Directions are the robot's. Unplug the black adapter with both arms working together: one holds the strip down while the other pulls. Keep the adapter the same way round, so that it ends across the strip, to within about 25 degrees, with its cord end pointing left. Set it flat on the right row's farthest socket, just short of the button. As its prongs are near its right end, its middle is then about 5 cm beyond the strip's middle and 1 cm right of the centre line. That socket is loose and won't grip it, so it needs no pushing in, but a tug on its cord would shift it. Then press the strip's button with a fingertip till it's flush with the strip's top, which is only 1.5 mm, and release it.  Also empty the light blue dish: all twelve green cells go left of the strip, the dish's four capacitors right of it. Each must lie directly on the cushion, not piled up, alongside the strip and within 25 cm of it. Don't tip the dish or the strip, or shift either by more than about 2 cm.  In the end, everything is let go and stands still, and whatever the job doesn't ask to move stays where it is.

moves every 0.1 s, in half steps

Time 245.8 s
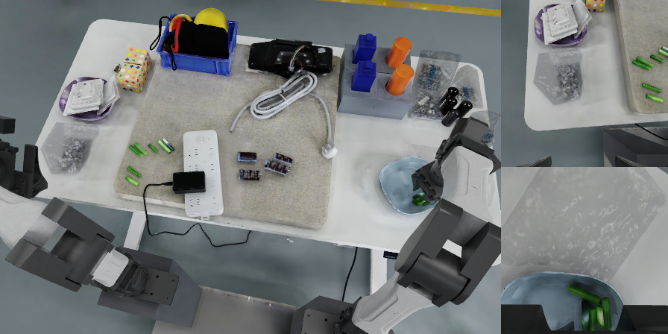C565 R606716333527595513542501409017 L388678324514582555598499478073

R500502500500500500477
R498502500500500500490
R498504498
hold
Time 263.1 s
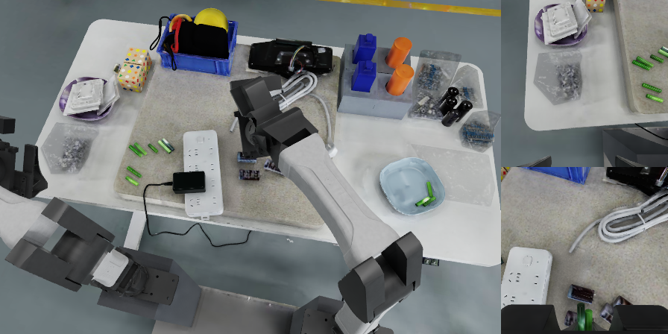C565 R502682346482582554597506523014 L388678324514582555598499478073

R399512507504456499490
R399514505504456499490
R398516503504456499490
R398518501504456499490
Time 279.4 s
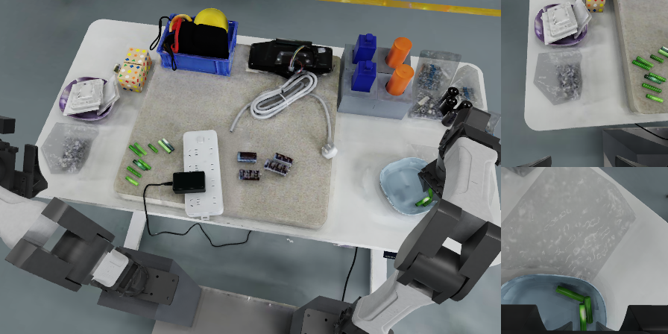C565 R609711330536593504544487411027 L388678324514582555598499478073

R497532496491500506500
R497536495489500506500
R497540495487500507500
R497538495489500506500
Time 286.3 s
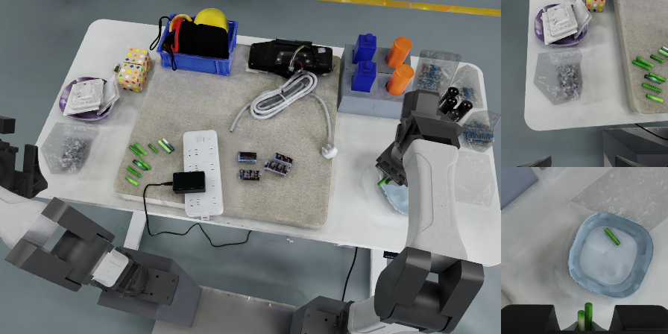C565 R577694334526594524569499428013 L388678324514582555598499478073

R426478556512462500490
R425474561515462501490
R425472561515462501490
R425472561515462501490
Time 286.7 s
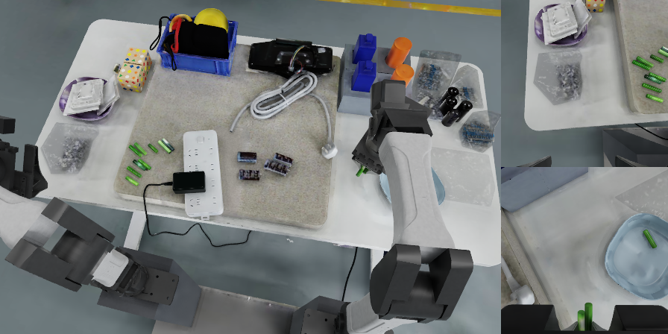C565 R565693340521593530582500442013 L388678324514582555598499478073

R420472559515462501490
R419470552515462503490
R418466546515462503490
R416464536515462503490
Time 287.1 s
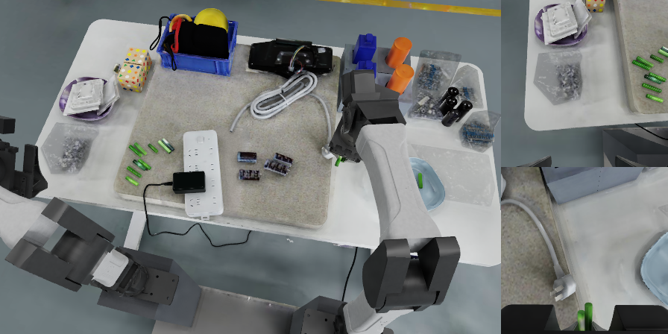C565 R552691346515592536591502458013 L388678324514582555598499478073

R412466526513462503490
R410470519513462503490
R409474515511462502490
R409476515511462502490
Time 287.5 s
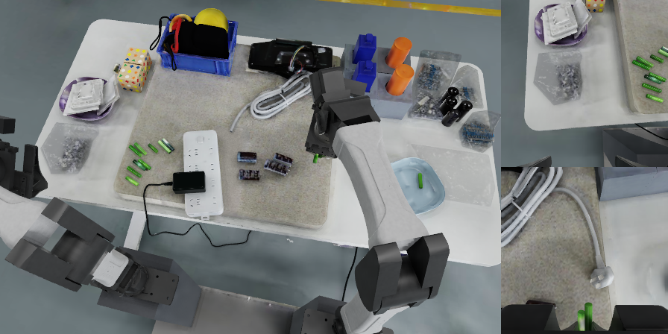C565 R540689347509591541596503473013 L388678324514582555598499478073

R407476515513460503490
R407478515513460503490
R407476515513462503490
R406476518513462505490
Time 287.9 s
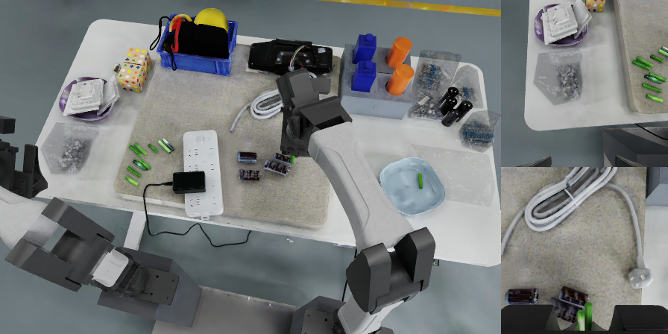C565 R524688346500590543600503495013 L388678324514582555598499478073

R404476518513462505490
R403476516513460505490
R401474516513460505490
R401474514513460505490
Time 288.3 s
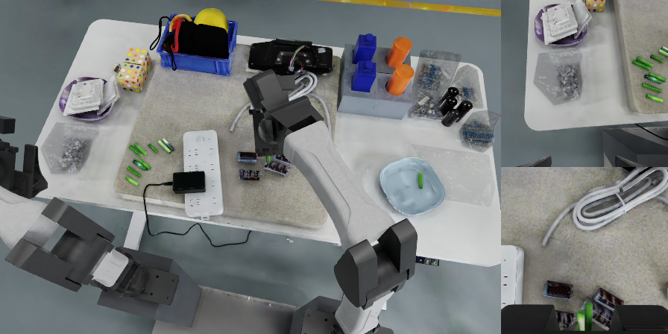C565 R510687346491589545599503513013 L388678324514582555598499478073

R403476514513460505490
R402476512513460505490
R402476512511460506490
R400476512511460506490
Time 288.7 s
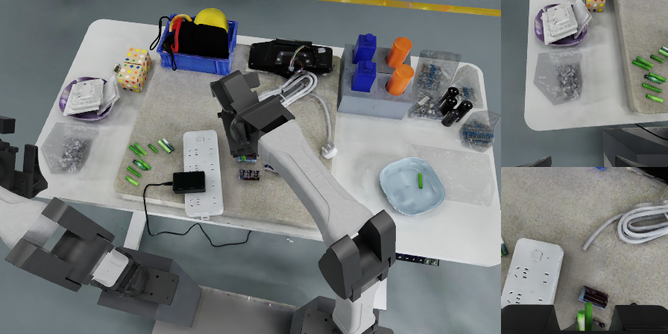C565 R495686347482587546595503532013 L388678324514582555598499478073

R402476510511460506490
R403478504509460504490
R404480501509460502490
R406480499509460502490
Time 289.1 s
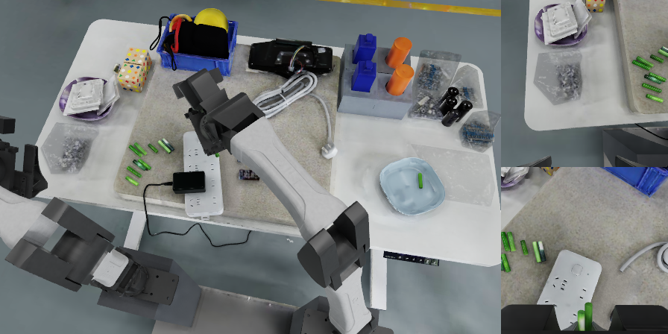C565 R480684348473585545587502549013 L388678324514582555598499478073

R409484496506458501490
R411486494506458501490
R413488494504458501490
R414498489507458503490
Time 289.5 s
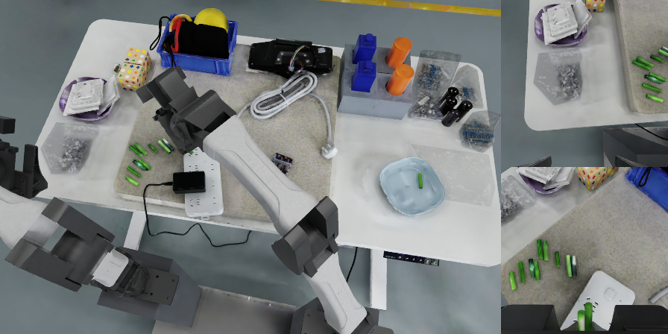C565 R465683349463583543577501564013 L388678324514582555598499478073

R416506489509458504490
R424526487507468505490
R423536495507478507490
R431550504505488505490
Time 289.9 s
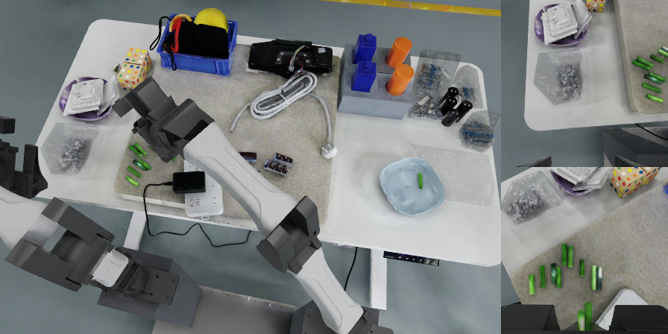C565 R454688346458582539567500574013 L388678324514582555598499478073

R442560508502492502490
R461552510
R471548510500496500490
R476534511
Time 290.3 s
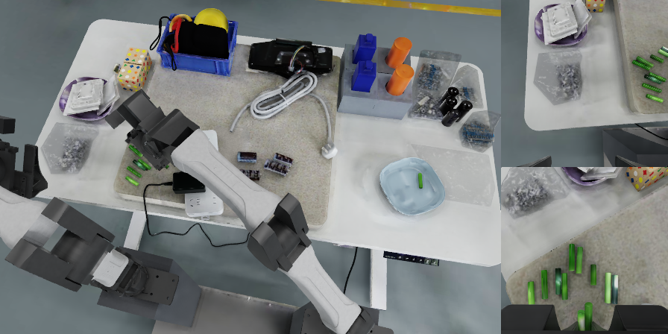C565 R450698346459584536566500575013 L388678324514582555598499478073

R474528512503498504490
R477522509
R477518509
R477512509505498505490
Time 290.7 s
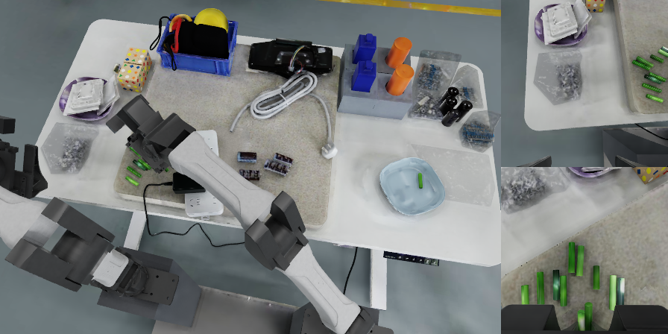C565 R448703346460585535565500576013 L388678324514582555598499478073

R480510510506498507490
R483512508505500505490
R485512507
R485504507505500505490
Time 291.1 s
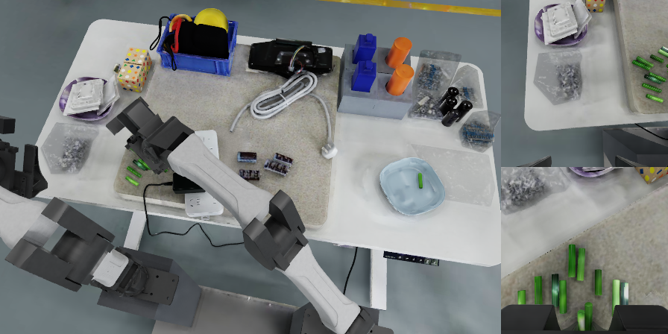C565 R447705347459584535565500576013 L388678324514582555598499478073

R487508507503500505490
R489512504
R490512502
R492512502
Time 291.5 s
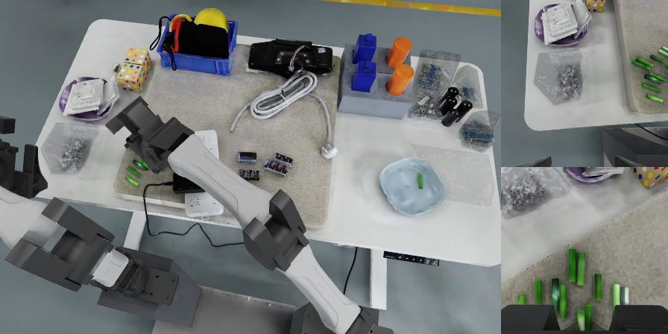C565 R446705348458583537566500575013 L388678324514582555598499478073

R494512501500498500514
R496512499500498500512
R496512499500498500512
R496510499
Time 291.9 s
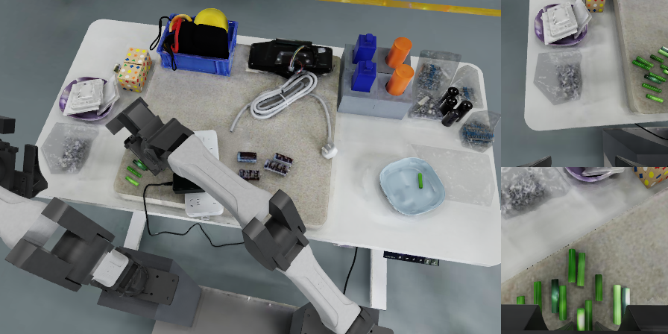C565 R446706348458583537566500575025 L388678324514582555598499478073

R496506499
R496506499
R496504499
R496502499
R496502499
R496504499
R496504499
R496502499
R496502499
R496504499
R496502499
R496502499
R496502499
R496504499
R496504499
R496504499
R496504499
R496502499
R496502499
R498502498
R496502499
R496502499
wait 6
R498478498503500504500
R498452500508500509500
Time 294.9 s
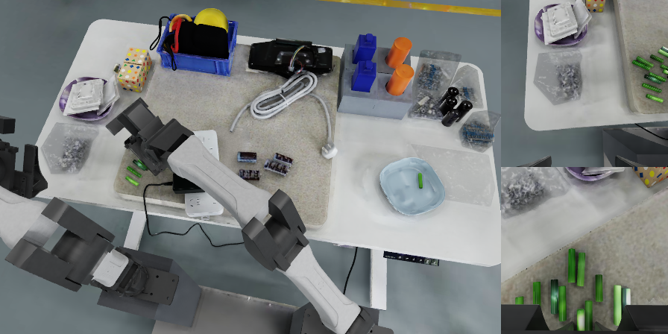C565 R446706348458583537566500575024 L388678324514582555598499478073

R504426499508500509500
R510400498508500511500
R524376497508500509500
R536360497508500511500
